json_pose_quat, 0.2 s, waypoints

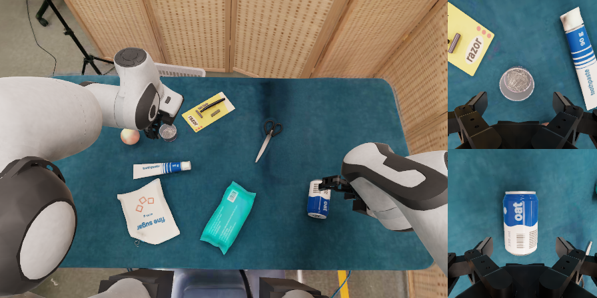R 350 -340 108, 5 29 -95, 17 94 30, 85. L 545 206 93, 0 0 -100, -96 29 0, 85. Camera 169 -20 866, 36 2 -93, 6 -100 0
{"right": {"position": [0.350, -0.340, 0.108], "rotation": [0.014, 0.089, 0.985, 0.150], "gripper": 0.085}, "left": {"position": [0.545, 0.206, 0.093], "rotation": [0.001, 0.594, -0.804, -0.001], "gripper": 0.085}}

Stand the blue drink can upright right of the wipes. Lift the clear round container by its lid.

{"right": {"position": [0.346, -0.338, 0.091], "rotation": [0.013, 0.089, 0.985, 0.150]}, "left": {"position": [0.548, 0.206, 0.077], "rotation": [0.001, 0.595, -0.804, 0.000]}}
